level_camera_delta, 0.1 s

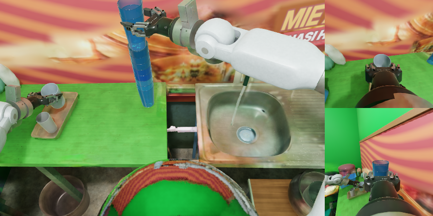R -125 458 670, -78 15 61, 61 -1 79, 71. L -522 826 683, 17 58 80, 98 -1 -20, 72. Camera 936, -5 82 58, 100 6 0

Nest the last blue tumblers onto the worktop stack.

R499500507500500500485 L498501501501500500483
